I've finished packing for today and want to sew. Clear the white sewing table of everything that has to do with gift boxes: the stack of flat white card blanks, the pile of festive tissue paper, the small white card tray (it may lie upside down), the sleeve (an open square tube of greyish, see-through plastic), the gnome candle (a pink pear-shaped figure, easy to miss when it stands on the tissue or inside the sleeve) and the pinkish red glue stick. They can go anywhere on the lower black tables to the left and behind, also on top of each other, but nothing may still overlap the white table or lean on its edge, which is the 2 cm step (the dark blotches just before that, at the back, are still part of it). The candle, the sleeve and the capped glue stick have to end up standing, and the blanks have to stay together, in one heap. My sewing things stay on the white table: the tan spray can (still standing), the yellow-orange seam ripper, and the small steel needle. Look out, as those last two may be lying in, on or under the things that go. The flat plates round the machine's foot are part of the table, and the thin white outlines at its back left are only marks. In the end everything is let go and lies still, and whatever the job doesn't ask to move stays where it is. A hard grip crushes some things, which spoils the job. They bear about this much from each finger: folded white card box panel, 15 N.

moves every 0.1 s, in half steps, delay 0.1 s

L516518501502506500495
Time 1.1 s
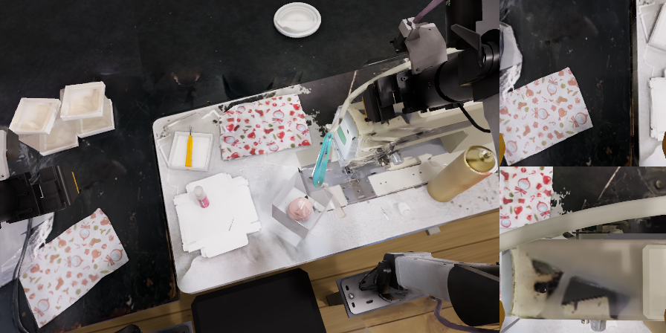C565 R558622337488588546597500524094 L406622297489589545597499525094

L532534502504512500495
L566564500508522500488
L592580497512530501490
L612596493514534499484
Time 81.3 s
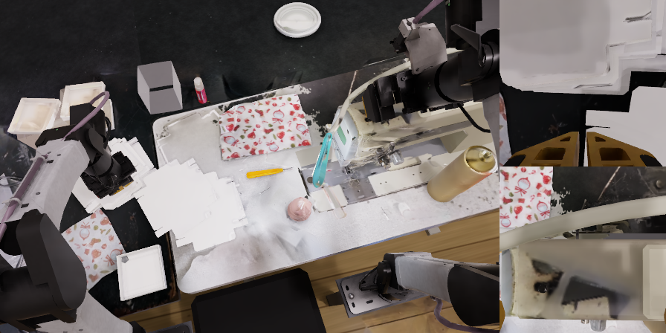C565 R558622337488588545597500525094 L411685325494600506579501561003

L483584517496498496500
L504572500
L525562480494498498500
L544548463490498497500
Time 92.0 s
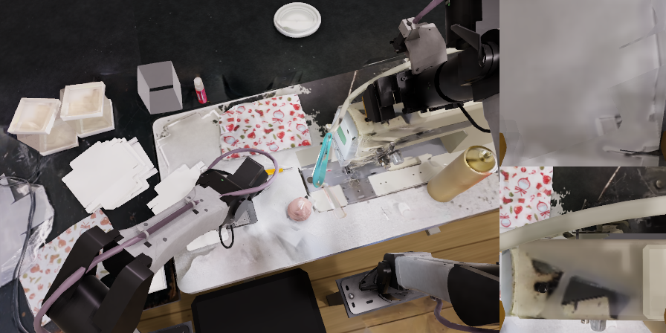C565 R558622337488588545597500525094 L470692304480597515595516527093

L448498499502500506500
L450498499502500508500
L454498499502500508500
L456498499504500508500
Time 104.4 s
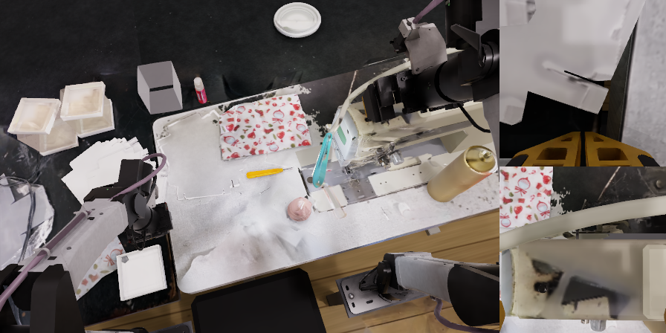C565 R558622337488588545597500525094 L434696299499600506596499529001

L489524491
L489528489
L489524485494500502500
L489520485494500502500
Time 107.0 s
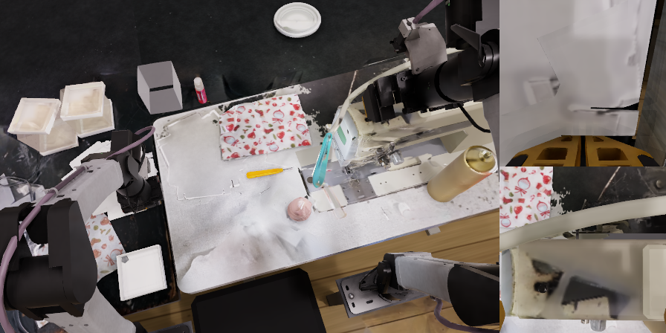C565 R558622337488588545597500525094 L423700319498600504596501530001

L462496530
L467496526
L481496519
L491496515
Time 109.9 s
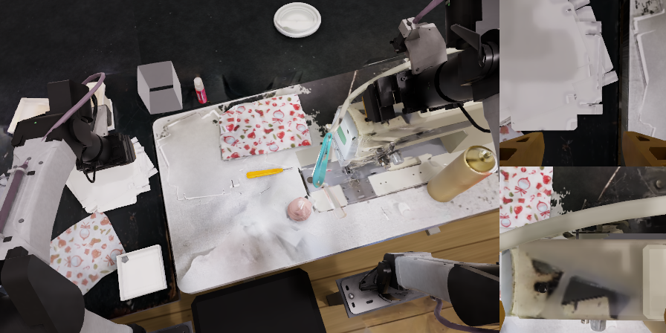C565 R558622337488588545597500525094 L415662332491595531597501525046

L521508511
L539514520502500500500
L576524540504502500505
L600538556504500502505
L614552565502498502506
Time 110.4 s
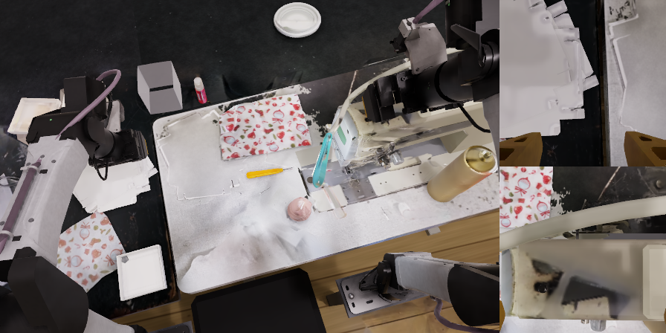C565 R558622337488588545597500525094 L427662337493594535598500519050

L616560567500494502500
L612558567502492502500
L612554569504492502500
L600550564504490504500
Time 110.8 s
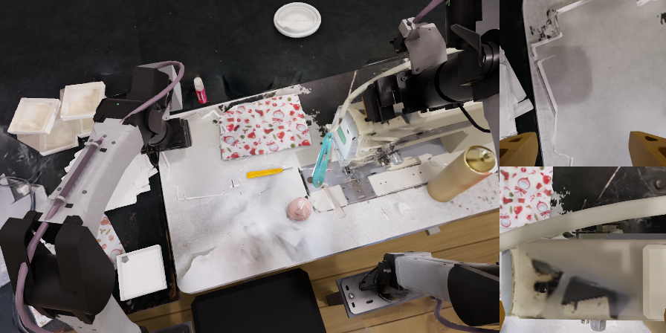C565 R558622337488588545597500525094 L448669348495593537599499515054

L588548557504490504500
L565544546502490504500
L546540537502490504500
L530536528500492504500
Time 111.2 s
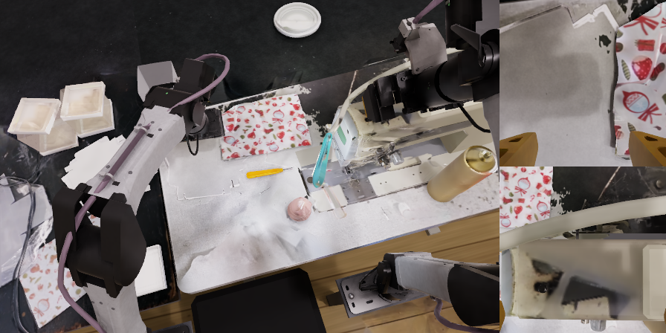C565 R558622337488588545597500525094 L463672356495592540599499515054

L521534521498492504500
L515534515498492504500
L513536509496494504500
L506536504496494506500
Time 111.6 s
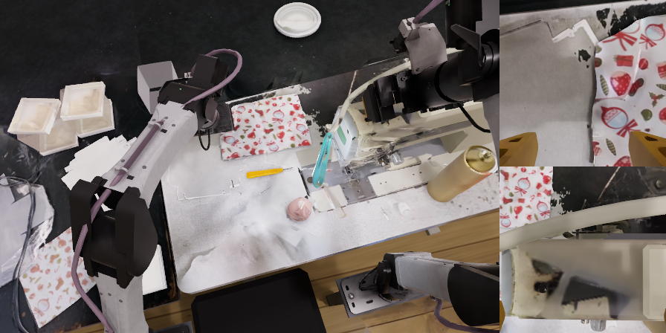C565 R558622337488588545597500525094 L467673359495591541599498516054

L500534502494494506500
L496532500494494504500
L494532502494494504500
L494534500494494504500
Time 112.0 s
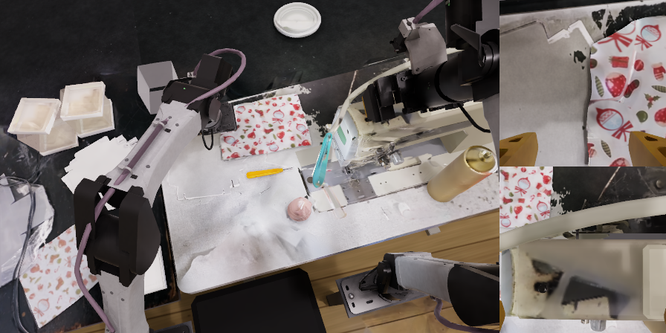C565 R558622337488588545597500525094 L468673359495591541599499516054

L494534500494494504500
L494530498496496504500
L496518498
L498508498
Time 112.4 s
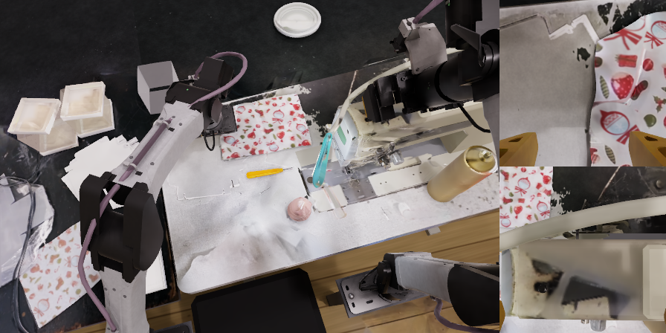C565 R558622337488588545597500525094 L467676359492592540598501518054

L500508498
L500508498
L502508496
L500508494
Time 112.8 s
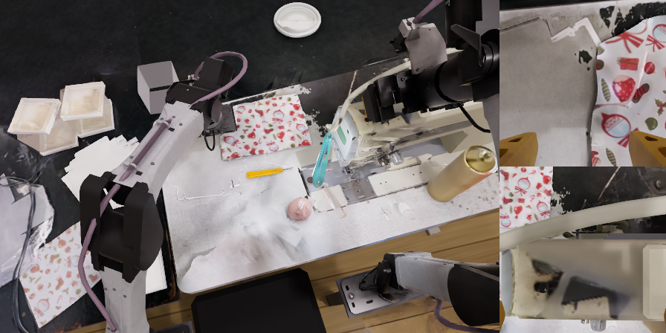C565 R558622337488588545597500525094 L467677359492591540598501518054

L500506496
hold
hold
hold
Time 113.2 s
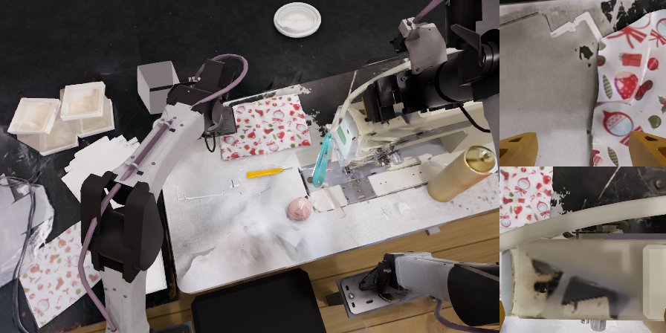C565 R558622337488588545597500525094 L467679359491592539598502518054

L505516510498502500500
L507534518494504498500
L510556529492506498500
L514562539492508496500
L516550533496508494500
L514536527500506494500
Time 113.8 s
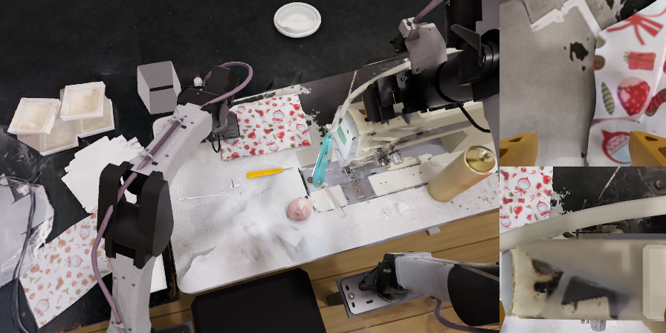C565 R558622337488588545597500525094 L468690362491594533599504516054

L509520521504504494500
L505512518504504494500
L503514512
L500522504
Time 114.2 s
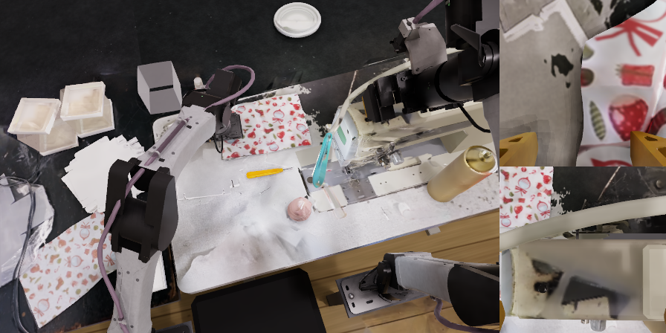C565 R558622337488588545597500525094 L470692364493593536599501516054

L498520500
L496518498
L496518496496502498494
L496518496496502498494
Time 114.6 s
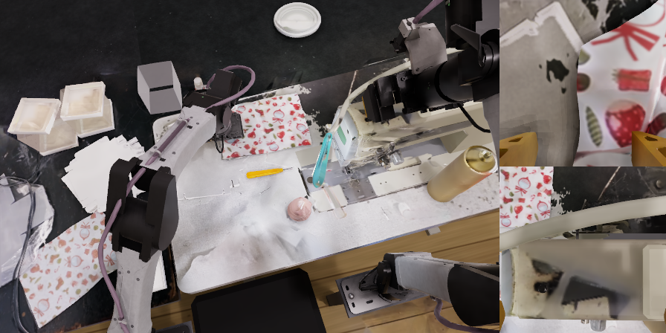C565 R558622337488588545597500525094 L470693365494593537599501515052

L494518496494502500488
L492516494494502500488
L492516494494502502488
L490516495494500502488
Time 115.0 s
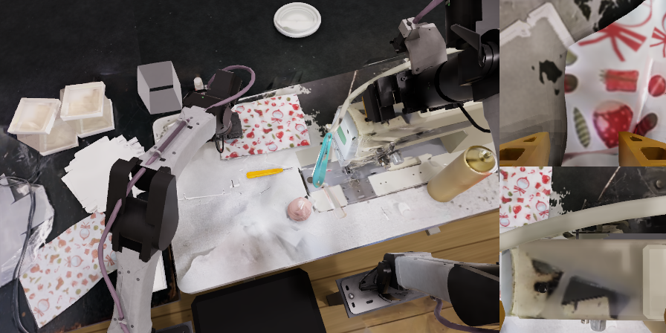C565 R558622337488588545597500525094 L471693365496593537599499514033

L490514497496500502488
L488514497496498504488
L490514497496498504488
L494514496496500502488
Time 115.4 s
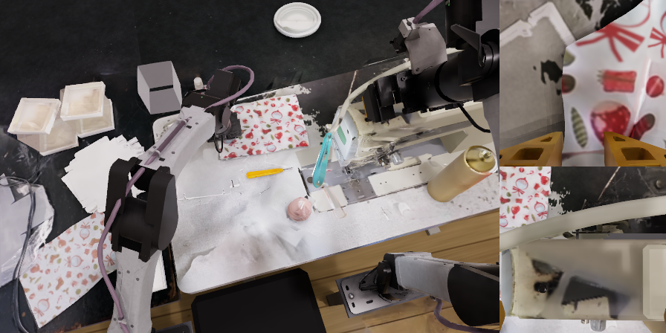C565 R558622337488588545597500525094 L470693365494593536599500514016

L498514496496500500490
L500514498496500500492
L504514498498500498494
L506514498498500498494
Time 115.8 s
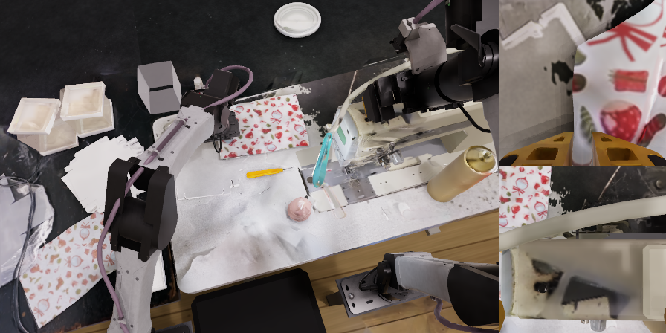C565 R558622337488588545597500525094 L469693365494593536599501514009

L504514496498500498495
L504514496498500498495
L504512496498500498504
L504512496
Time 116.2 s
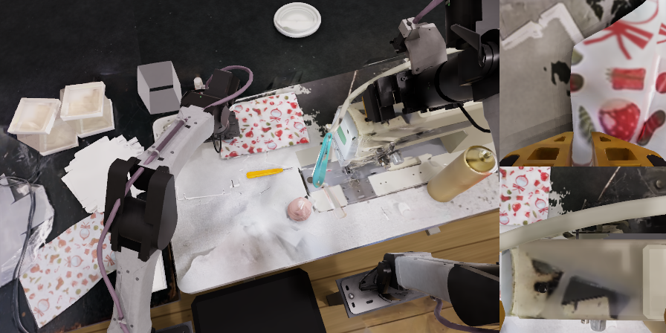C565 R558622337488588545597500525094 L469693365494593536599501514008

L504512496
L496492492
L485470487
L471444480
L457418477
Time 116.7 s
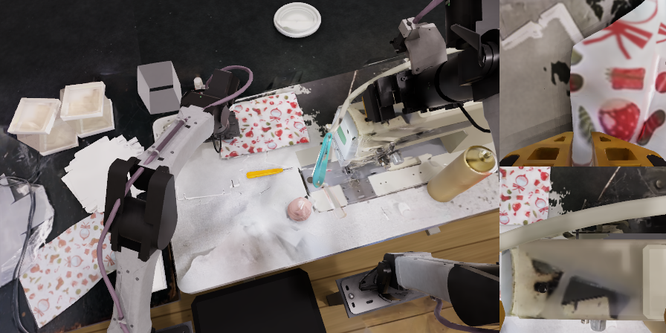C565 R558622337488588545597500525094 L468693365494593535599501514008

L426392466502496500500
L410366469512496497500
L392342470520496497500
L384324473528498496500
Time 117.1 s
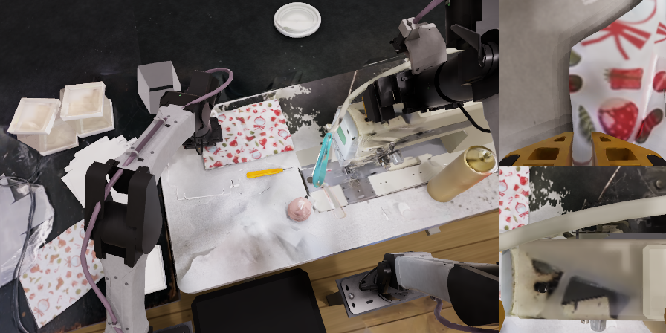C565 R558622337488588545597500525094 L453688356491596526598504518008

L374334469530500498500
L370356464528502498500
L363384462524506501500
L362402466524508501500
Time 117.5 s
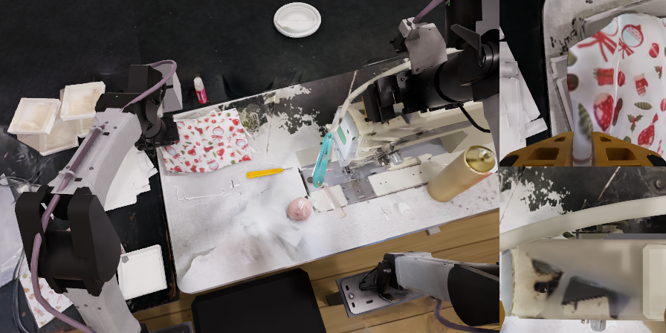C565 R558622337488588545597500525094 L429674349491595530597502523008

L360414468526510500500
L362422470526512502500
L364428470526516502500
L366434472526516504500
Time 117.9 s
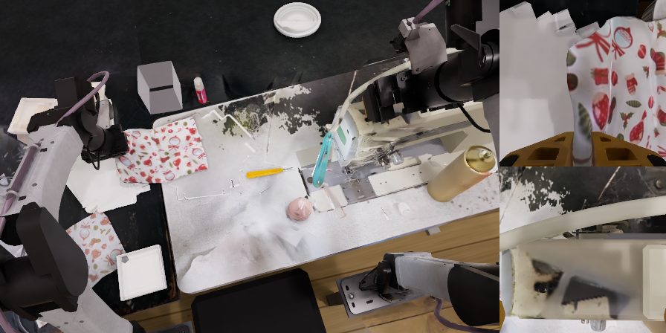C565 R558622337488588545597500525094 L399674341491594532597500525008

L372448476526518506500
L381462479524516507500
L403484486520516507500
L417510489516516505500
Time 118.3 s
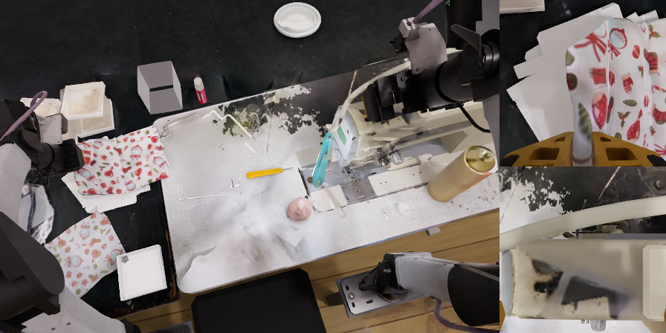C565 R558622337488588545597500525094 L379674336491592538597499525008

L433534492512516503500
L439542492510514503500
L448534497512510505500
L456526501512510505500
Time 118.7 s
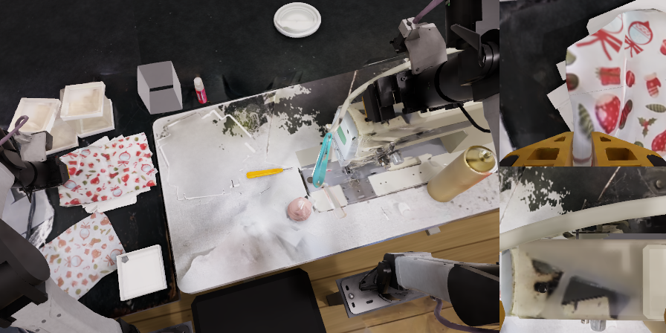C565 R558622337488588545597500525094 L368688332493592539598498522008

L464516504512508505500
L468512508512508505500
L475500510512506507500
L479492511512506507500
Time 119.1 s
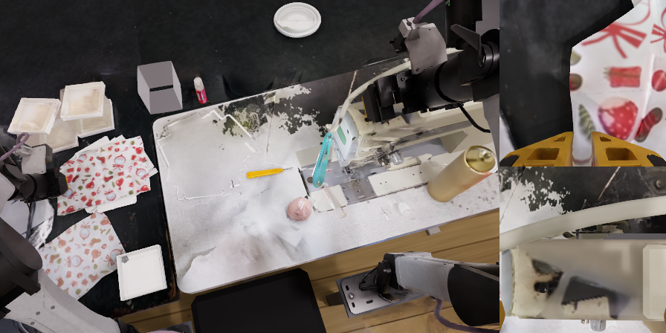C565 R558622337488588545597500525094 L363698330494592539598498520008

L483484511510504505500
L484488507508504506500
L486484507506502506500
L488484507506502508500
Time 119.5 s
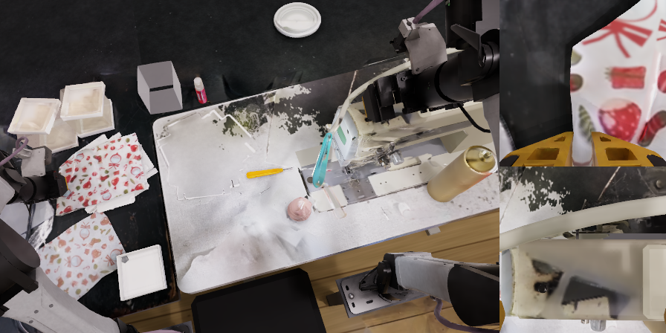C565 R558622337488588545597500525094 L362698331495591542598496519008

L482482503504502508521
L476480501504502508521
L476480499504502506519
L476478503502502506507
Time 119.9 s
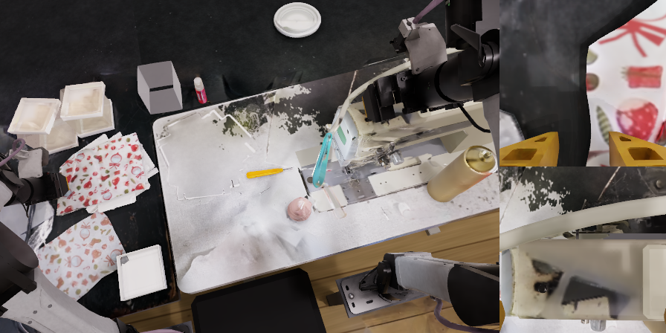C565 R558622337488588545597500525094 L360698330494590543598497519032

L480478503502502506500
L484478505502502506500
L484476505502502508500
L484478505502502508500
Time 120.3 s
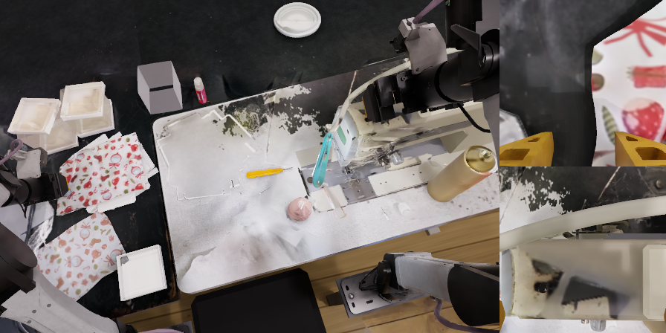C565 R558622337488588545597500525094 L359699330495590543598496518035

L484478505502500508500
L484478505502500508500
L484478505502500508500
L486478505502500506500
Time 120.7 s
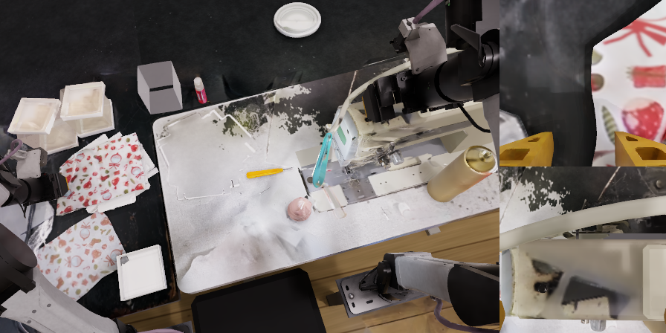C565 R558622337488588545597500525094 L359698330495590543598497518035

L488480507504500506500
L492482506
L496484508
L498484508
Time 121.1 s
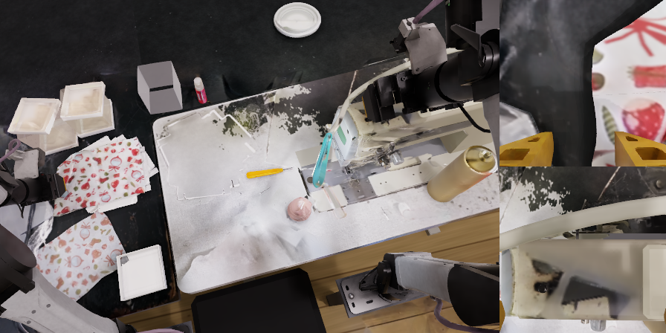C565 R558622337488588545597500525094 L358698330494590542598499518035

L498484508
L498484508
L498486506
L500486506
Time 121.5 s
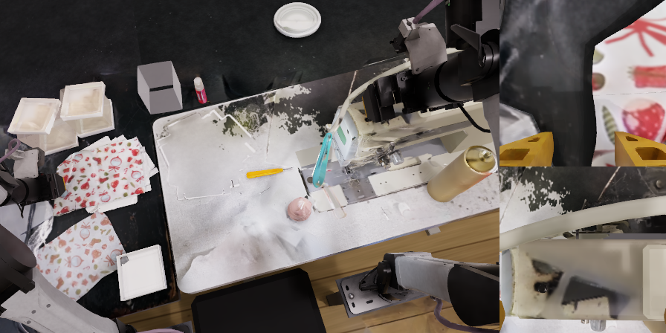C565 R558622337488588545597500525094 L357698330493590543598499518035

L500486504
L500488504
L500488504
L500488504
L500488504
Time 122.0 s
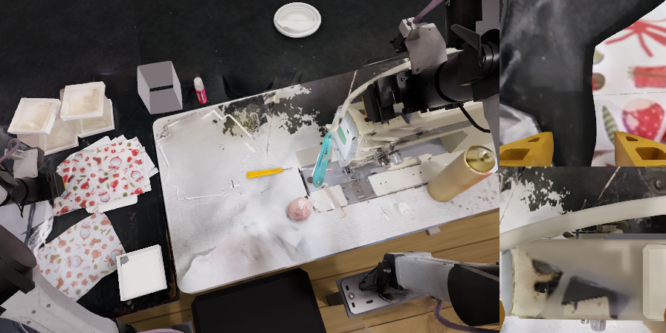C565 R558622337488588545597500525094 L357697331493590543598500518035

L502492502
L502498502
hold
hold
